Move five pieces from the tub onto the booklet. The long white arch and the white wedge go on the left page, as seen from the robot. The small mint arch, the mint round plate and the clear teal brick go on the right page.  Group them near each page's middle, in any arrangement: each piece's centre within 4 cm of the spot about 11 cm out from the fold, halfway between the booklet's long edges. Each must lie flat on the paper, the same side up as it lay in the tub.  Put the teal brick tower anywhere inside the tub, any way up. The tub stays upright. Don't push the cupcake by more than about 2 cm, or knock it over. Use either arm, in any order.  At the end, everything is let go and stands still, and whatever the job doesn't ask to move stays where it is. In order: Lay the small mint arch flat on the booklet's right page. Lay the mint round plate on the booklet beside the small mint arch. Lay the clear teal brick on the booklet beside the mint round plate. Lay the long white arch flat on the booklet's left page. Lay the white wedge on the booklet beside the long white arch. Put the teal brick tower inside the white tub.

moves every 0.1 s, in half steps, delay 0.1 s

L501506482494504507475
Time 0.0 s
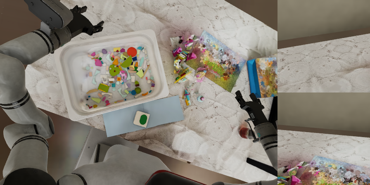C578 R636633254512558581599501485064e597621163 L488631318551557564577501437065e450620229

L501512467488510514475
L503520446484516524484
L503524431480520530500
L503528420476522534500
L501528417475524537500
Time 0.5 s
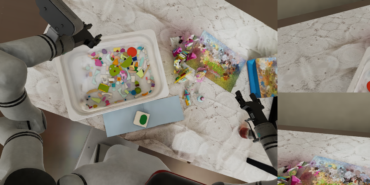C578 R636633254512558581599501485064e597621163 L489637305546574548569504428041e446617234

L502528414475526539500e476458554
L502528414473526538500e480454554
L498528416474526540500
L501528417475526537500
L502524425477524532500e509462546
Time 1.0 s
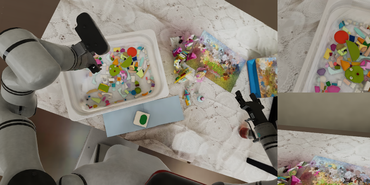C578 R636633254512558581599501485064e597621163 L490645282524595518550504413041e444608248

L501520436480520528500e501458543
L500512459487514521500
L501508473492510512500
L500506485496506506500e498486512
L499502494e492488508
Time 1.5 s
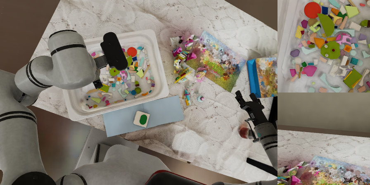C578 R636633254512558581599501485064e597621163 L490649269507600503538500407041e446601255

hold
hold
hold
hold
L508506499501510502488
L514514496501520502488
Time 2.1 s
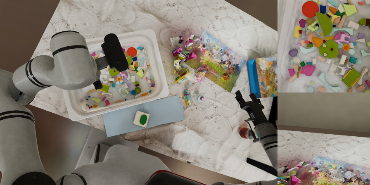C578 R636633254512558581599501485064e597621163 L490650269506600503535500406039e445600256

L524524494501534502492e491482510
L527532493499542503500e491476515
L529532496501548502500
L533536495501552502500
L536538493501554502500
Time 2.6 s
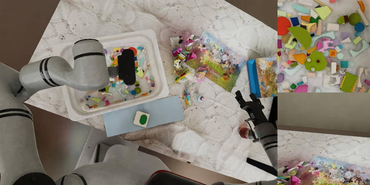C578 R636633254512558581599501485064e597621163 L496657267505600501499501400029e446597258

L536538493501554502500e522490515
L536538493502552504500e526492515
L535536496502552504500
L538536492501554502500
L538538492501554502500
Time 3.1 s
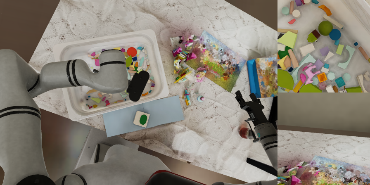C578 R636633254512558581599501485064e597621163 L505667265502600499451500413029e452597261

L534534492501548502500
L530528494501540502500
L521520498503528501500
L516512497502518499500
L508506499500510500500
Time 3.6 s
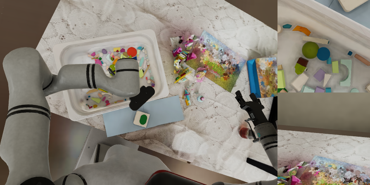C578 R636633254512558581599501485064e597621163 L511674263500600500423500436029e459597262

L504502500
hold
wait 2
L503504497
L504506494497500499500
L505506491497500497500
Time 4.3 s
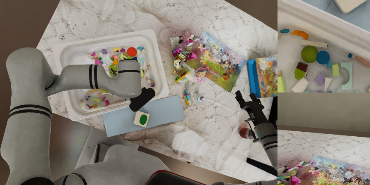C578 R636633254512558581599501485064e597621163 L512675263500600499421500438029e460597262

L505506491496500495500
L507508491
L507508491497500497500
L505508491
L503510492497500497500
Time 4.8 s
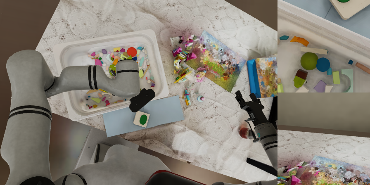C578 R636633254512558581599501485064e597621163 L514677261503600497421500439029e459599261

L504512494
L500512496
L501512497497500499500
L501512497
L499512498
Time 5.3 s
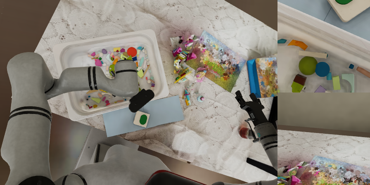C578 R636633254512558581599501485064e597621163 L514680259504600495421500439029e459600260

L499514498
L498514501
L500512500
L500510500
L500508500
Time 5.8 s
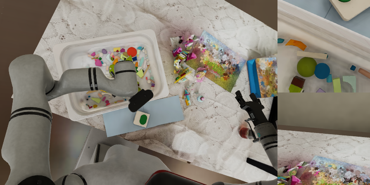C578 R636633254512558581599501485064e597621163 L515683259504600494421500439029e459601259

L498508501
L498508501
L498508501
L500508500
L500500500
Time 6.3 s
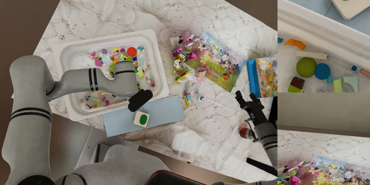C578 R636633254512558581599501485064e597621163 L515684259505600494421500439028e459602259

hold
L500498500
hold
L498498501500500500495
L498498501500500500495
L498498501500500500494
L498498501500500500494
L498500501500500500494
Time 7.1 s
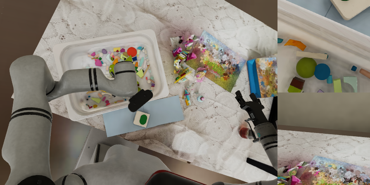C578 R636633254512558581599501485064e597621163 L515684259504600494421500439022e459602259

L498500501500500500494
L500500500500500500494
L500500500500500500495
L500500500500500500495
L500500500500500500507
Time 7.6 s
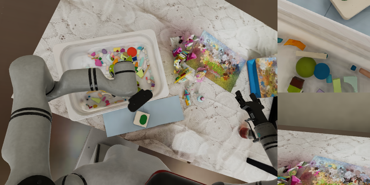C578 R636633254512558581599501485064e597621163 L514684259504600494420500439018e458601259

L499496498
L497492499
L496470502500496500500
L498448505500492500500
L509420505502488499500
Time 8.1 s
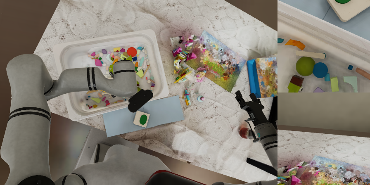C578 R636633254512558581599501485064e597621163 L514679259505600494422500438018e459600260

L514400503502484499500
L549406481500476500500
L577422462501466502500
L607456441500466500500
L615484433500468500500
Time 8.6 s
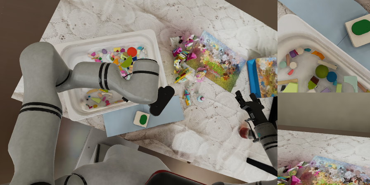C578 R636633254512558581599501485064e597621163 L525659254505600495440500420018e472594264

L618496429502468499500
L617498428502468499500
L617506428500466500500
L617514428499466498500
L597550438501468497500e578482442
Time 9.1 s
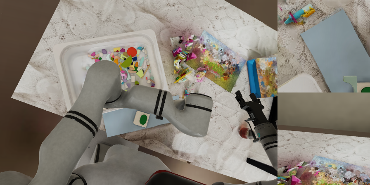C578 R636633254512558581599501485064e597621163 L555659238506600498471500404018e500592254

L579582446502470499500e559492444
L544588470500478500500
L519584483500488500500
L503568497500492500500
L504548498500494500500
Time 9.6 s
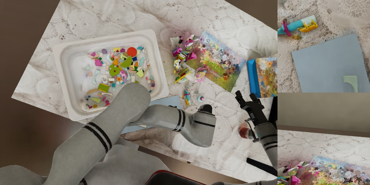C578 R636633254512558581599501485064e597621163 L568678230507600500492500400018e512591243

L504532498
L504518498
L502508499
hold
hold
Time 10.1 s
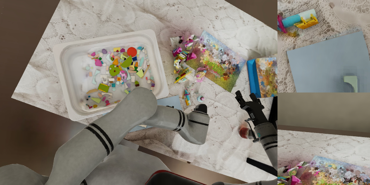C578 R636633254512558581599501485064e597621163 L568684229507600499494500400018e513590243

hold
L500500500500500500514
L500500500500500500505
hold
hold
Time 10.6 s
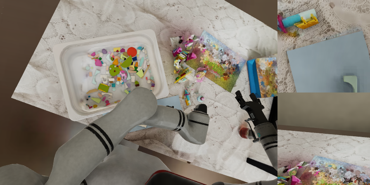C578 R636633254512558581599501485064e597621163 L568684229507600499494500400026e513590243

hold
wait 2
L500476500500496500500
L500454500500490500500
L498424505500484500500
L491404508500478500500
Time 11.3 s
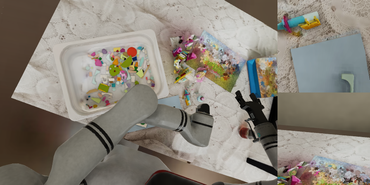C578 R636633254512558581599501485064e597621163 L568678229507600499500499400024e512587245

L464404522500466500500e478442555
L439414535499454503500e459446566
L416446552500450504500
L405472552501450502500
L394492552499450503500
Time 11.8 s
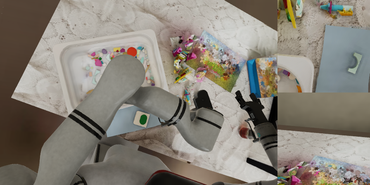C578 R636633254512558581599501485064e597621163 L554658235505600500537498407024e503578258

L394500557499448503500
L389502557499446503500
L389502555499448503500e389528526
L392504553499448503500e386528514
L393508551499446503500
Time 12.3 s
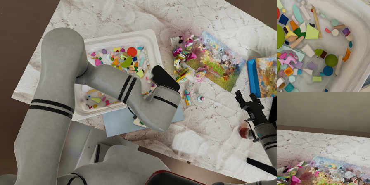C578 R636633254512558581599501485064e597621163 L527658248503600501575498434024e478582268

L404524546499446503500
L413540540499446503500
L442560521498456501500
L465574509498464501500
L488562498498476501500e485548471
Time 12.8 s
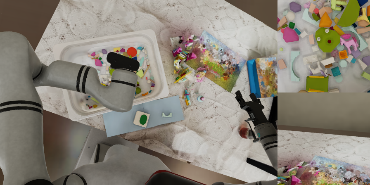C578 R636633254512558581599501485064e597621163 L507668257501600501596499473024e456588266

L498544494498486501500e499540477
L503522492498494501500
L500506496
hold
hold
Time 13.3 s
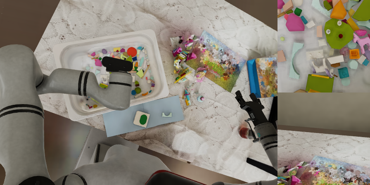C578 R636633254512558581599501485064e597621163 L506675256500600500598500481024e454595263

hold
L500504504
L501508508502500499500
L501508508
L501508506502500499500
L501510508
L502512506502500499500
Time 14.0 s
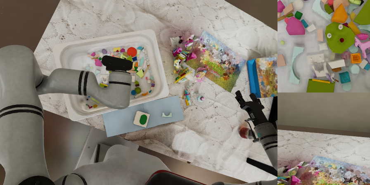C578 R636633254512558581599501485064e597621163 L507677258501600501598500481024e454595262

L502510506
L502510504502498499500
L500512504
L501514502
L501512502
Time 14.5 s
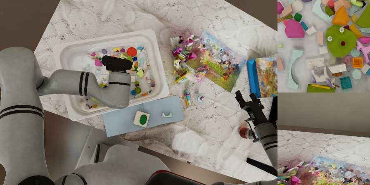C578 R636633254512558581599501485064e597621163 L507679259501600503598500482024e454596262

L500512500
L500512500
L500512500
L500514500
L499514498
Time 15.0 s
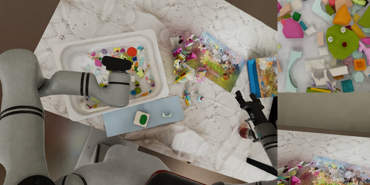C578 R636633254512558581599501485064e597621163 L507682260501600503598500482024e454597261

L501512497
L502508499
L500506500
hold
hold
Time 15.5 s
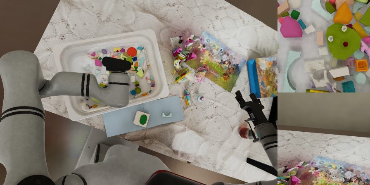C578 R636633254512558581599501485064e597621163 L507684260501600503598500482024e454598260

hold
L500502500502502499495
L500504500502500499495
L502504499500500500494
L504502498500500500494
L504502498500500500494
